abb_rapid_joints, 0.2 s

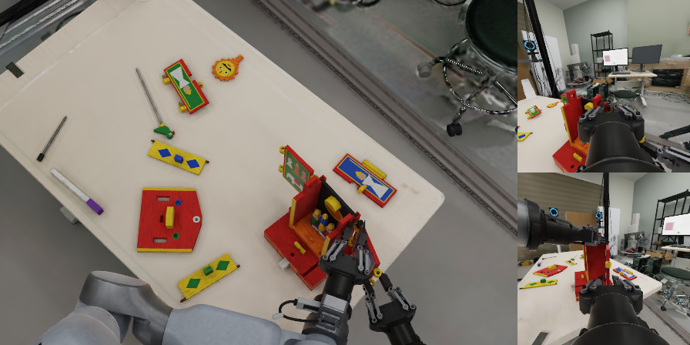R joints -50 82 8 73 2 1 -51, 506 111 107, 39 90 -21, 92 -40 0, 25. L joints 47 -67 26 -101 -36 2 -85, 527 179 197, 87 45 -20, 46 -89 -1, 17. Camera 106 -6 1335, 28 31 -91, 74 -67 0
T_ROB_R: MoveAbsJ [-50.2,82.0,8.0,73.5,2.3,1.5,-51.3], vmax, fine, tool0;
T_ROB_R: g_MoveTo 25.0;
T_ROB_L: MoveAbsJ [47.1,-66.7,25.6,-101.1,-35.8,1.6,-85.2], vmax, fine, tool0;
T_ROB_L: g_MoveTo 17.4;

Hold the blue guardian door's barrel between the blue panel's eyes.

T_ROB_R: g_MoveTo 24.8;
T_ROB_L: MoveAbsJ [45.5,-65.8,27.7,-101.1,-37.0,0.9,-86.2], vmax, fine, tool0;
T_ROB_L: g_MoveTo 17.3;
